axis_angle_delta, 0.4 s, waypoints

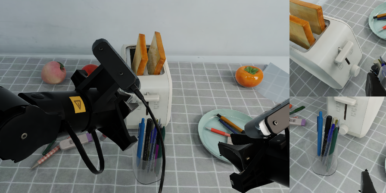R 260 -130 195, 71 44 -55, 53 -84 2, 25. L 325 46 227, 67 -51 -54, -72 -60 -33, 12. Camera 16 29 525, 74 -3 -67, -1 -100 3

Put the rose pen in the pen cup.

right position: 0.0 0.0 0.0; gripper: 2.7
left position: 0.4 -3.4 1.2; rotation: -0.98 0.07 0.21 19.3; gripper: 0.8
